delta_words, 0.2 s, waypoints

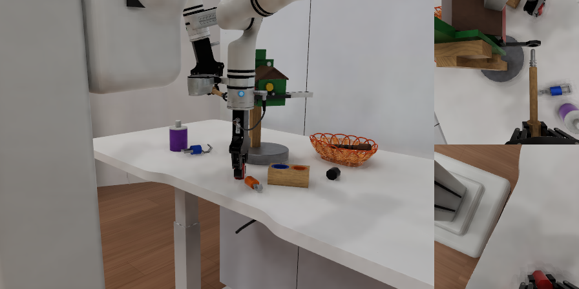R 51 261 837, 0 100 0, 31 0 95, 22. L -14 109 1095, 23 97 9, -93 25 -28, 20. Camera 282, 0 24 97, 100 0 0

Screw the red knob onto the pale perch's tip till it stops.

R left 1 tipaway 0 close 22 L right 1 up 1 near 5 tipaway 0 close 20
